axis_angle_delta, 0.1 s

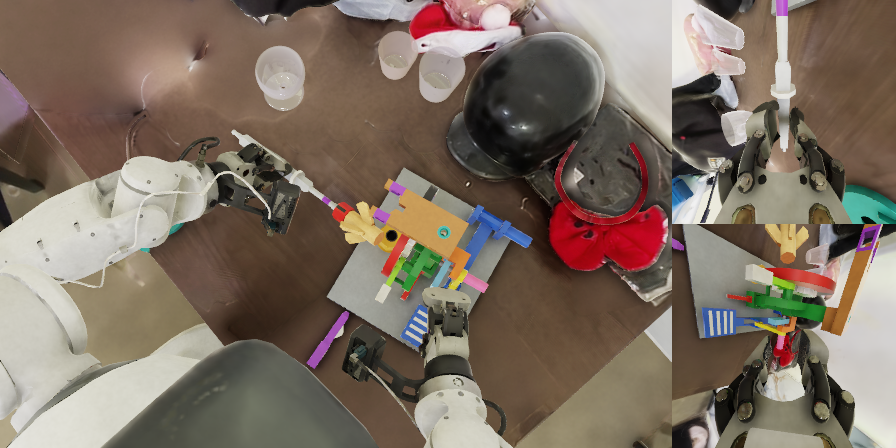R 356 -45 207, 56 52 -65, 57 33 75, 37. L 355 267 81, 70 -22 -68, -71 -29 -64, 14. Camera 203 -3 1264, 13 12 -98, 69 -72 0

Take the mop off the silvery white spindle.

right position: -1.0 1.1 1.7; rotation: 0.07 0.12 0.99 4.8; gripper: 3.8
left position: -0.1 -0.3 0.4; rotation: -0.43 0.13 -0.89 4.9; gripper: 0.0
